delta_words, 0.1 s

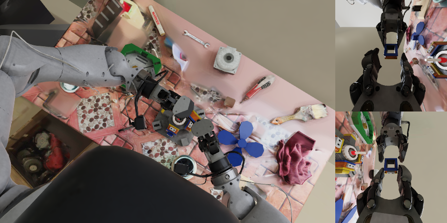R 86 912 105, -44 -1 90, 1 -100 -1, 37. L 57 911 135, 84 0 -55, 0 100 0, 53. Camera 1078, 0 99 15, 100 0 0

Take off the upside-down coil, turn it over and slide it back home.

R right 0 tipaway 0 close 37 L left 9 away 5 tipaway 0 open 1
